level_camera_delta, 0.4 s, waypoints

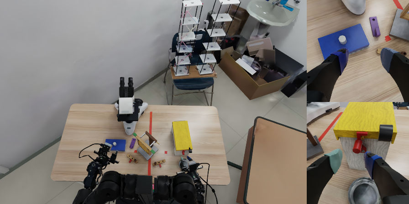R 204 1178 312, -25 27 93, 97 5 24, 32. L -245 1155 356, 32 64 70, 91 -2 -41, 46. Camera 1325, 1 85 52, 100 -1 0

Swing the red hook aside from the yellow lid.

R503509505502504505499 L477514507490493505498
